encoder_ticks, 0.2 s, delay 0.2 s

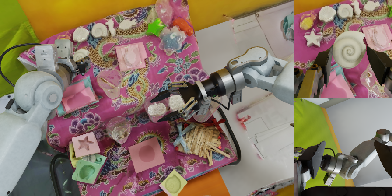R joints -12 28 -42 93 -110 1 57, 403 -53 312, 0 99 -17, -94 6 34, 70. L joints 1 -46 33 -94 -90 41 -28, 658 100 282, 64 -34 -69, -40 -91 7, 48. Camera 136 75 1062, 38 -14 -91, -35 -94 0
1907,2365,1574,3111,799,2064,2694,70,2064,1521,2427,981,1023,2520,1725,48

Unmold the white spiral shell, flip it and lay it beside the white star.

1907,2365,1574,3110,799,2064,2694,70,2007,1377,2554,1225,1119,2449,1807,38
